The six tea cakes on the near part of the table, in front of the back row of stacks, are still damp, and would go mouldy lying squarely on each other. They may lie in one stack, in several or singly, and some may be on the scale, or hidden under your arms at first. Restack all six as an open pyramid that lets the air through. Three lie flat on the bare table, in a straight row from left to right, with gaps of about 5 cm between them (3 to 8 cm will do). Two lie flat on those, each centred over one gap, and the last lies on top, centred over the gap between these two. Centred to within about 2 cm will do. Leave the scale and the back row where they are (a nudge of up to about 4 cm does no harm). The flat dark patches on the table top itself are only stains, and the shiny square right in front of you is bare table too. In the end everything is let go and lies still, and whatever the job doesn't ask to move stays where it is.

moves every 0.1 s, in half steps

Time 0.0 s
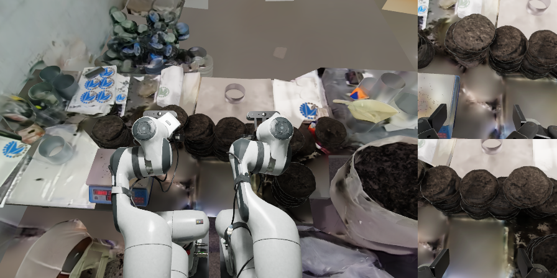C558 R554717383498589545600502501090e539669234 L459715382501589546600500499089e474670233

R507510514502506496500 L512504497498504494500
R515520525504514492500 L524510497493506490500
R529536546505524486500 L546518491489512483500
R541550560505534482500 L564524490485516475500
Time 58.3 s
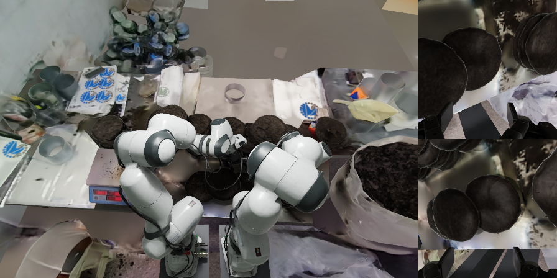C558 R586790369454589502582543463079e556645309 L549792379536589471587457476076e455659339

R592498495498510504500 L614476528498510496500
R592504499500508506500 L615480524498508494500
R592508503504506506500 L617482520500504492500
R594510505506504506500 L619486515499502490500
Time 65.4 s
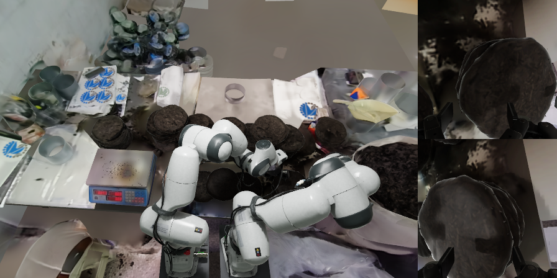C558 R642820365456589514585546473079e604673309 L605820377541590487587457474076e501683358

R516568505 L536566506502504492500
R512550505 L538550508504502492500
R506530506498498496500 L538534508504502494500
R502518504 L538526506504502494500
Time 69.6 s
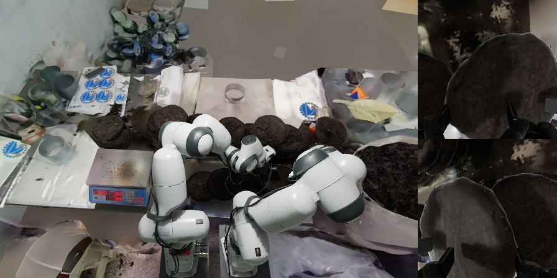C558 R616807370454588515584548476080e588658309 L587809377543589485586455478076e482673356

R334492513495492510500 L487454491507500480500
R336492513495492510500 L489454491507500480500
R338492511495492510500 L492452492507500480500
R340490511495490510500 L492452492507502480500
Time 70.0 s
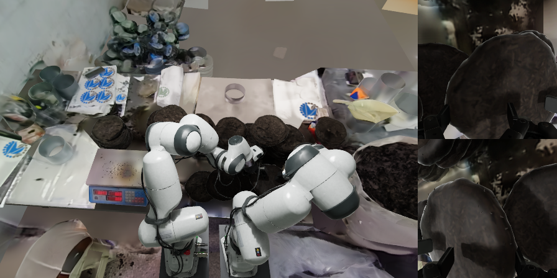C558 R603807371454588514584548476080e583655310 L574810377543589485587455480076e473670355

R340490511494490508500 L492452494509502481500
R342492513496488508500 L492452496509502481500e443492487
R342492511496488508500 L494454498509504481500
R344492511494488508500 L494454498509504481500
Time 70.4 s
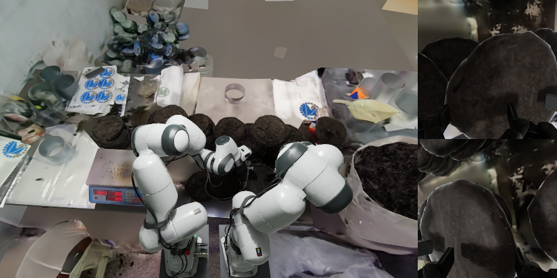C558 R587807372454588513585548478080e575652312 L557810377543589486587454482076e461668351

R344492509495488510500 L494456498509504481500
R344492511495488510500 L494456500507504482500
R344492511495488510500e431482526 L492456502507504484500
R342490511497488510500e431484526 L492456504507504484500
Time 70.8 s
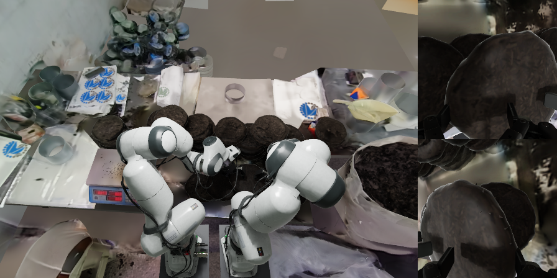C558 R573808373453587512585548479080e569650314 L543810377544589486587454484076e451666347

R342490513496488508500 L492458506507504484500
R342488511496488508500 L492458506509506483500
R342488511495486510500 L492460506509506481500
R342488511497486510500 L492460508509506481500
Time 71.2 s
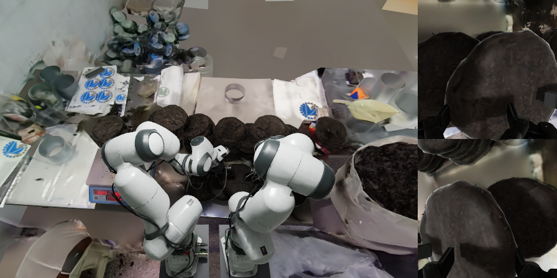C558 R558808374454588511586548480080e561648316 L528809377544589487588454485076e441665340

R342488513497488510500 L493460510509506481500
R341488515497488512500 L495462514509504481500
R341488517497488512500 L497462516509504481500
R341494523497488514500 L503472522509504479500
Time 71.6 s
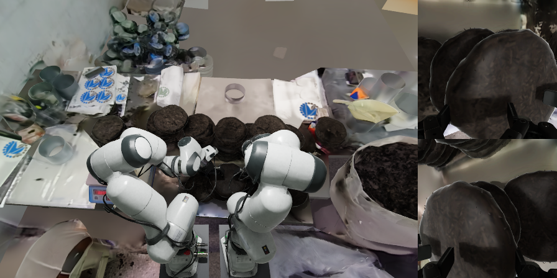C558 R545808375454588510586547481080e556647318 L514810377545588487588454487076e433664333

R341502527497490516500 L510482528511504479500
R353518528497490518500 L524502533511506479500
R361536528497490520500 L534520536511506479500
R381544527497492520500e591558587 L552528535511506479500
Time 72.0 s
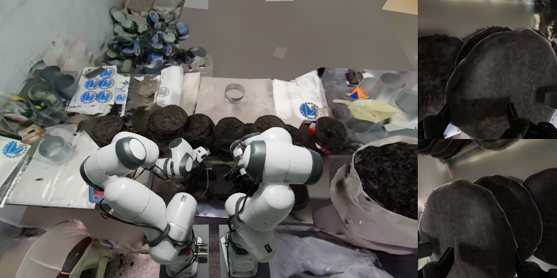C558 R534811375455589508588546484080e557649322 L504813377544589487588455487076e429665330

R397548530497494522500e595564589 L566530538511504479500
R414542533499496522500 L582526540511504477500
R424538534499496520500 L592522537511504477500
R426530534499496520500 L594518535509506477500
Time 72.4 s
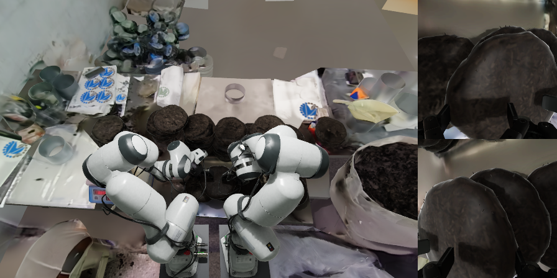C558 R532817374454589506587546484080e565654329 L502819378544589488588455487076e429668334

R426524534499496520500 L592516531509506479500
R424520532501496518500 L590512529509506479500
R426516532501494518500 L588512527509506479500
R426514530501494518500 L588510525509506479500
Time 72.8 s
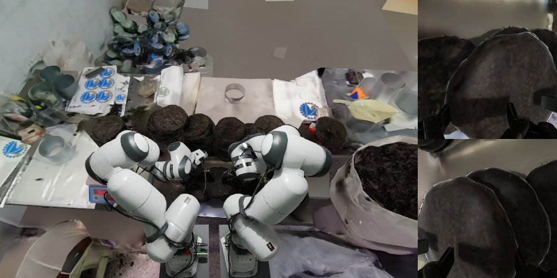C558 R532821375454588507587547484080e571658333 L502822378544589488588455487076e429670337

R426512530501494518500 L586510525509504481500
R428512530501496516500 L585510523509504481500
R427514528501496516500 L587514523509504481500
R427512528501496516500 L587514523509506481500
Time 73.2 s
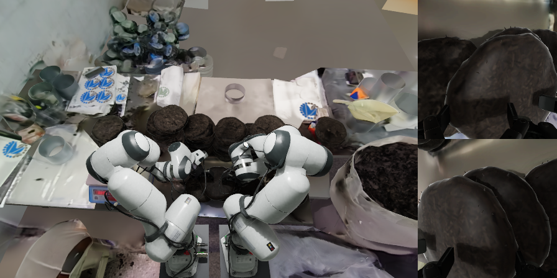C558 R531823375454588507587547484080e574660335 L502823379544589488588455487076e429671338

R427512528499496518500 L587516521507506480500
R500500500500500500500 L500500500500500500500
R500500500 L500500500
hold
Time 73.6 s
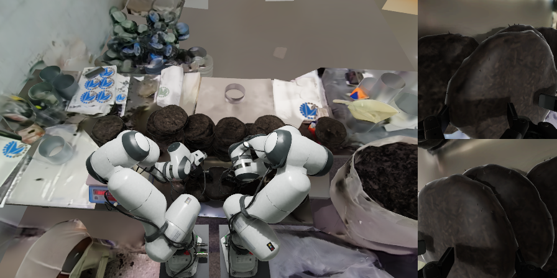C558 R531824374453588506587547484079e575661336 L501824377543589487589455488076e429671338

R498498504 L500498506
R499498510 L503496510
R501496514 L503496512
R499496514 L503496512
R499496514 L503496512
R505496512 L497496514
R509496512 L491496517
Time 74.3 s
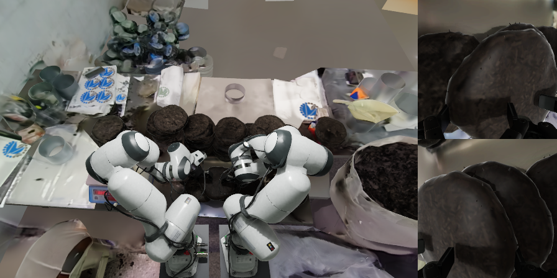C558 R531824373453588506587547484079e574661336 L500824377543589487589455488076e429671338

R514496507500500502500 L481496517
R520498503 L475498517506500500500
R516480501498498502500 L479482513506502500500
R510464499e444456467 L487466511506502500500
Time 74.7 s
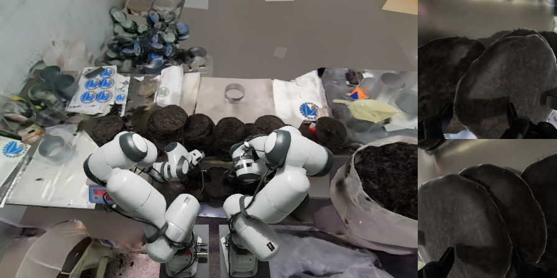C558 R533824374453588506587547484079e573660334 L498822380544589490589455489076e428670335

R514432499 L502436506
R524408495496500500500 L514414495
R549406489494500496500 L535416488500506502500
R575412482494502494500 L553426483498504504500
